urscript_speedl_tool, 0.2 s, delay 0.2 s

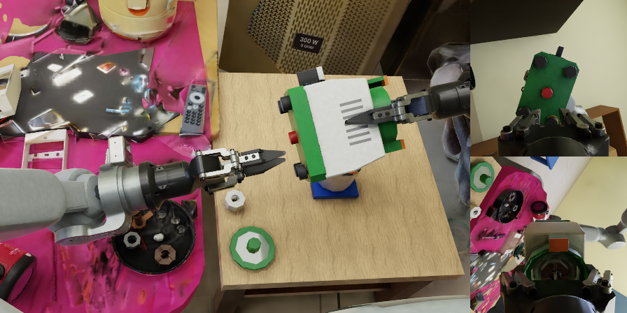R 238 578 419, -95 26 -17, -13 -84 -53, 80. L 143 609 371, 95 -26 17, -22 -95 -21, 29. Camera 869, 12 85 51, 99 -14 0

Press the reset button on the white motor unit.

speedl(in_tool([0.000, 0.000, 0.000, 0.00, 0.00, 0.00]), a=5) # right
rq_move(150) # right
speedl(in_tool([0.023, -0.002, -0.001, 0.00, 0.00, 0.00]), a=5) # left
rq_move(176) # left
